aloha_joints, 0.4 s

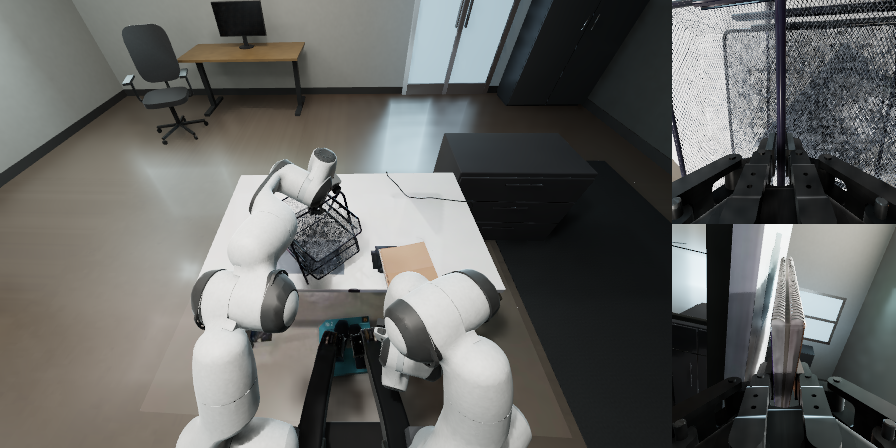R joints 27 23 -2 -162 -139 86 37, 467 -219 40, 96 -27 0, 6 20 98, 15. L joints -4 28 -12 -79 24 116 -17, 740 139 242, 25 23 -94, -73 -59 -34, 8. Camera -43 19 1003, 68 2 -73, 0 -100 -3
[-0.069, 0.492, -0.202, -1.383, 0.427, 2.027, -0.301, 0.10, 0.476, 0.403, -0.032, -2.827, -2.425, 1.509, 0.639, 0.18]

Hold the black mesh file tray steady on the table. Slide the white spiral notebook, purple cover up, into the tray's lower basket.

[-0.014, 0.428, -0.243, -1.412, 0.377, 2.062, -0.076, 0.00, 0.638, -0.022, 0.105, -2.948, -2.014, 1.627, -0.207, 0.00]
